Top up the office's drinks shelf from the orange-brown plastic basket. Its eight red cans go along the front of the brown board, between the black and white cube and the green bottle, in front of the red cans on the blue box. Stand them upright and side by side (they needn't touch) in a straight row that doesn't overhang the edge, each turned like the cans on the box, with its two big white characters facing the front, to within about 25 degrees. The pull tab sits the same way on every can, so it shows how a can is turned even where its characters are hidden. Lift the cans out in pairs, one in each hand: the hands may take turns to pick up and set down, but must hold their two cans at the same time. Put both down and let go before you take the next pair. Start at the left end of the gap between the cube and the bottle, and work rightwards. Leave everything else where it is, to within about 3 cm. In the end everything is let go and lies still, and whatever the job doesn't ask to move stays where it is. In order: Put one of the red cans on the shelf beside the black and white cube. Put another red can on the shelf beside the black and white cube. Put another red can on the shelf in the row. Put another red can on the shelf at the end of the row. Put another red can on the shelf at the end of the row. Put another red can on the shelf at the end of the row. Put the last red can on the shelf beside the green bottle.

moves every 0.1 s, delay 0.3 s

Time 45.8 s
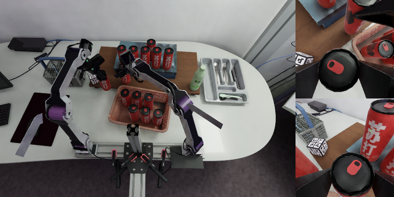C561 R465684401455568558578499562055 L438682388524594523570499428055

R499486503503500503490 L500501526501510499490
R499488502502500503490 L500497514501505499490
R499490501 L501495507
R500494501 L501493502
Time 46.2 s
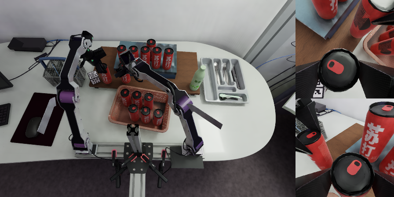C561 R465683402455568559579499562055 L437686402529594516550499413055

R500497501 L501492501
L501493501
L501493501
L501494500
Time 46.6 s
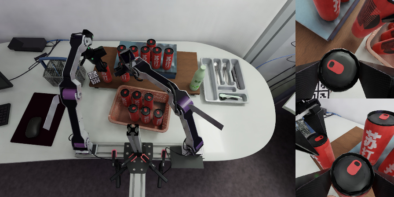C561 R465680402454566560579499561055 L437687404530594514548499412055

L501496500
L500497500
hold
hold
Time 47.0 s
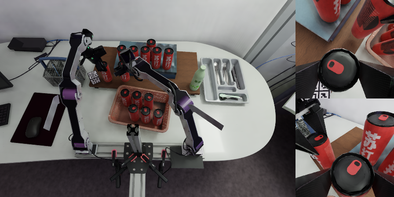C561 R465680402454566560579499561055 L437686404530594515548499412055

hold
L496506500
L492513501
L491517501
L493518500
L497513499
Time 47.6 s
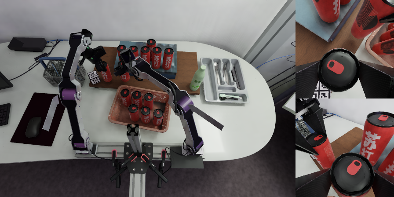C561 R465680403454566560579499561055 L437686404530594516547500412055

L499509499
L500505500
L500503501
L500502501500500500514
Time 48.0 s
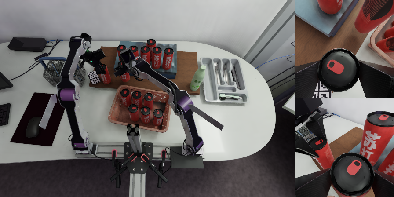C561 R465680402454566560579499561055 L435692404530594515548499412055

L500501501501500500512
L500501501501500500510
L499505500
L499508499
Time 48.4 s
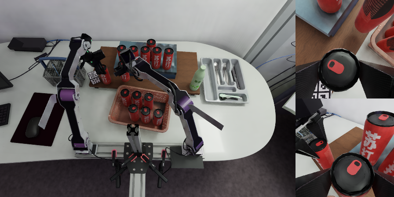C561 R465680402454566560579499561055 L435692404530594516547500412060

L499506499
L498495499
L497484499
L494473496500500500509
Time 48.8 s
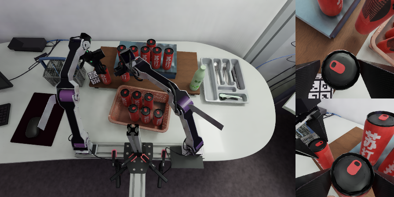C561 R465680402454566560579499561055 L435691404531594518547501412066

L492467494501500499509
L493475479503503496505
L496486464504507494500
R493503505500501500490 L499494449503507492500
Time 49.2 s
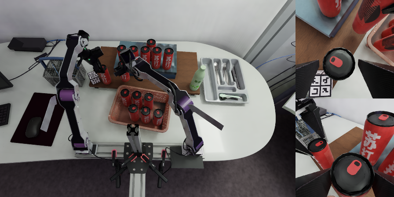C561 R465680402454566560579499561055 L433685403531594516547500412071

R486506509500503500490 L502495445504507491500
R477511508500504500490 L503498453503506493500
R471514505500504499490 L503500464502504495500
R471512497500502499490 L502500481501502497500
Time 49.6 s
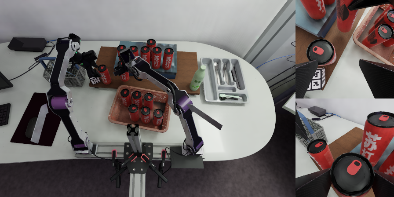C561 R464680404455566560580500560055 L432680390541589517538500408074

R477509493500502500490 L500500493
R488503495
R495500498
hold
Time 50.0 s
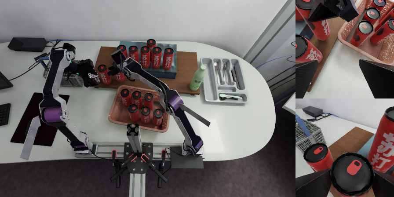C561 R455685406458566562583500556055 L433680378548586517534500406074

hold
hold
R496506500
R491513500
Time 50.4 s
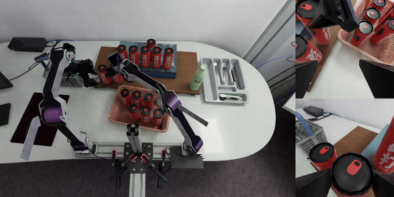C561 R452685404458566562583500556055 L433680378548586517534500406074

R492518500
R493520498
R496515498
R498510499
R499506499
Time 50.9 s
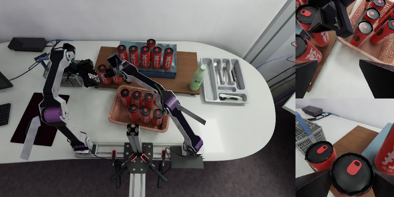C561 R450689405459566563584500555055 L433680378548586517534500406074

R499504499
R500503498500500499514
R500503498500500499512
R500503498500500499509
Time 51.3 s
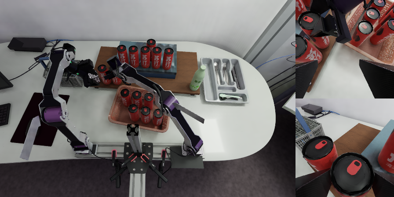C561 R450692405459566563584500555055 L433680378548586517534500406074

R501508497
R501512497498499497500
R501510497
R502499496
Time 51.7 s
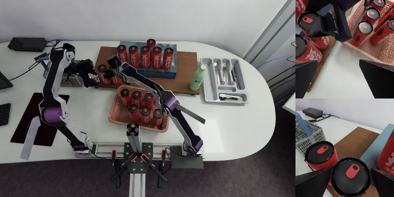C561 R449690406458563565584500554066 L433680378548586517534500406074

R504489494
R507473490500500500508
R510458488501500502508
R516442496503498503505
R521434505504498503500
